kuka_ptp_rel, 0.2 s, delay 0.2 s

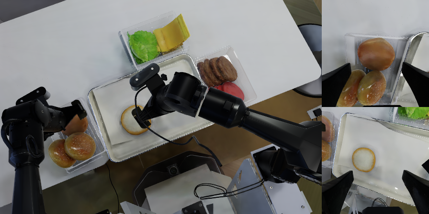R joints 45 99 -88 2 66 26, 278 4 138, 18 21 -96, 32 -94 -15, 100. L joints -3 95 -71 -3 65 -14, 329 267 82, 7 2 -100, 20 -98 0, 100. Camera 162 27 756, 17 -6 -98, -34 -94 0

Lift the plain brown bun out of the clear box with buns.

R: PTP_REL {A1 2.00, A2 3.63, A3 -2.22, A4 0.08, A5 -0.02, A6 0.76}
L: PTP_REL {A1 -0.04, A2 -0.05, A3 0.15, A4 0.07, A5 0.05, A6 -0.01}
